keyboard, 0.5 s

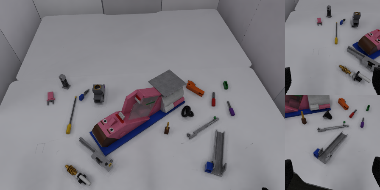R 307 438 117, -23 56 79, 94 -7 33, 101. L -283 428 83, -8 53 84, 99 -1 11, 101. Camera 688, 0 77 64, 100 0 0

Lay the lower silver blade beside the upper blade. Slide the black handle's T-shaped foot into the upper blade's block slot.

R> r2 w12 k4 e2 j1 L> d19 r32 w30 k2 q3 l13
